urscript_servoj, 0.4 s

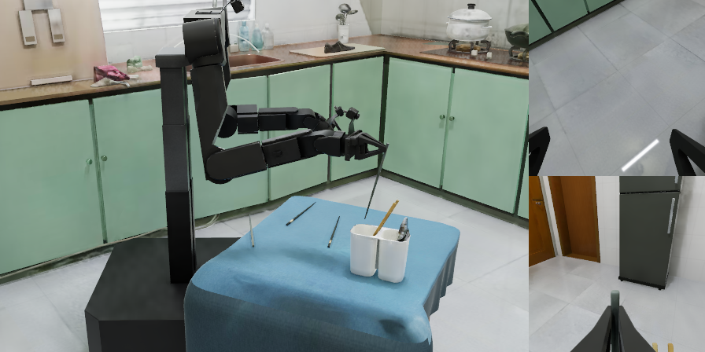R joints -9 18 2 -96 -11 -32 14, 612 -405 342, 87 -49 3, -49 -87 -1, 5. L joints 6 -8 0 86 0 0 -36, 604 268 160, 82 9 -56, 0 -99 -15, 99. Torso joints 115. Base. Camera 261 -2027 856, 2 94 -34, 100 -2 0
servoj([-0.1491, 0.3107, 0.0304, -1.6730, -0.1876, -0.5555, 0.2438]) # right
rq_move(242) # right
servoj([0.0968, -0.1446, -0.0044, 1.5051, -0.0064, -0.0060, -0.6314]) # left
rq_move(3) # left
set_torso([0.115])
set_base([0.000, 0.000, 0.0000])

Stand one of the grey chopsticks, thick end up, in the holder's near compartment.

servoj([-0.0971, 0.4080, -0.0486, -1.7028, -0.3025, -0.4651, 0.2006]) # right
rq_move(255) # right
set_base([0.000, 0.000, 0.0003])
